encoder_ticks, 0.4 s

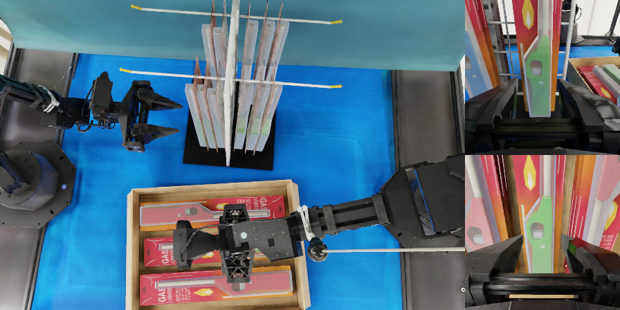R joints 14 25 -1 1 66 7, -112 -29 75, 0 0 -100, 99 11 0, 49. L joints 47 12 63 -131 80 168, 143 121 156, -1 -100 1, -100 1 1, 50. Camera -141 -16 916, 27 1 -96, 6 -100 1
2205,2335,2041,2061,2799,2127,49,2581,2183,2766,556,2961,3960,50

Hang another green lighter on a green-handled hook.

2209,2354,2071,2058,2757,2125,50,2581,2183,2766,556,2961,3960,50
